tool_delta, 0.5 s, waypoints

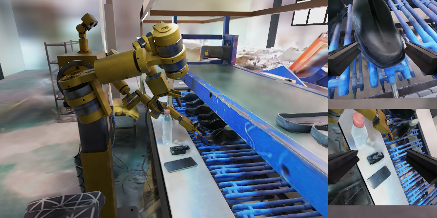R 42 370 1015, 39 84 37, 91 -32 -25, 91. L 284 642 1194, 79 60 -6, -8 0 -100, 89. Camera 644, 0 34 94, 100 0 0

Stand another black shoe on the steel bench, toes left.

R500500500500500500499 L500500500500500500459
